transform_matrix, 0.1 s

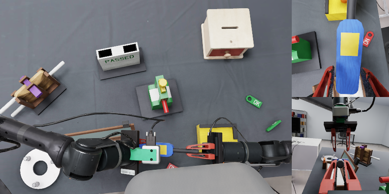R 202 -62 213, 13 98 13, 98 -14 11, 12. L 223 64 208, 3 -55 -83, -98 13 -12, 33. Camera 211 64 921, 22 -3 -98, -12 -99 0
right matrix: -0.123 0.984 0.125 0.202 -0.112 -0.139 0.984 -0.062 0.986 0.107 0.127 0.213; gripper: 0.012
left matrix: -0.177 -0.984 0.028 0.223 -0.825 0.133 -0.550 0.064 0.537 -0.120 -0.835 0.208; gripper: 0.033

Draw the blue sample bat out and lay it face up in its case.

right matrix: -0.122 0.984 0.126 0.202 -0.111 -0.140 0.984 -0.062 0.986 0.106 0.127 0.213; gripper: 0.000
left matrix: -0.171 -0.985 0.023 0.223 -0.825 0.130 -0.550 0.063 0.539 -0.113 -0.835 0.207; gripper: 0.043
